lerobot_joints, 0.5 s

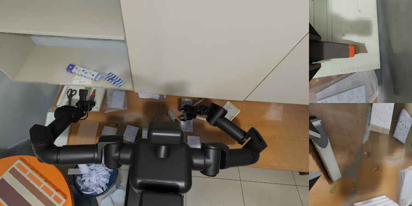R joints -36 -68 51 -122 -21 23 48, 382 -145 100, 10 65 -75, 98 8 20, 54. L joints -44 105 -67 -110 93 18 9, 419 539 128, 68 6 -73, -1 -100 -9, 38. Camera -176 37 1209, 51 2 -86, 7 -100 2
{"right_j1.pos": -35.7, "right_j2.pos": -68.1, "right_j3.pos": 50.6, "right_j4.pos": -122.1, "right_j5.pos": -21.1, "right_j6.pos": 22.6, "right_j7.pos": 48.4, "right_grip.pos": 51, "left_j1.pos": -43.8, "left_j2.pos": 105.4, "left_j3.pos": -67.2, "left_j4.pos": -110.1, "left_j5.pos": 93.2, "left_j6.pos": 18.1, "left_j7.pos": 9.0, "left_grip.pos": 35}

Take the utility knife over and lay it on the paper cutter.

{"right_j1.pos": -33.0, "right_j2.pos": -73.4, "right_j3.pos": 49.2, "right_j4.pos": -116.4, "right_j5.pos": -25.5, "right_j6.pos": 16.0, "right_j7.pos": 49.0, "right_grip.pos": 46, "left_j1.pos": -45.5, "left_j2.pos": 98.4, "left_j3.pos": -62.6, "left_j4.pos": -95.0, "left_j5.pos": 102.7, "left_j6.pos": 26.5, "left_j7.pos": 12.7, "left_grip.pos": 0}
